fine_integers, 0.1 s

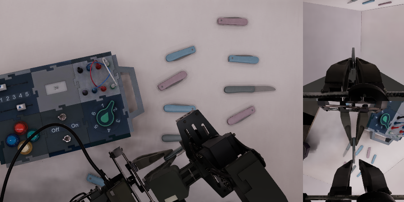R 261 -153 243, 9 5 -99, 86 50 10, 16. L 238 -112 196, 50 -87 0, 87 50 -1, 8. Camera 301 -4 844, 8 -11 -99, -4 -99 11
26114,-15266,24324,15366,26703,1333,1646,23753,-11245,19635,8105,14132,-8230,850

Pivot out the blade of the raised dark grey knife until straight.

25826,-14900,24006,15428,26823,1255,1696,23753,-11245,19635,8105,14132,-8230,0
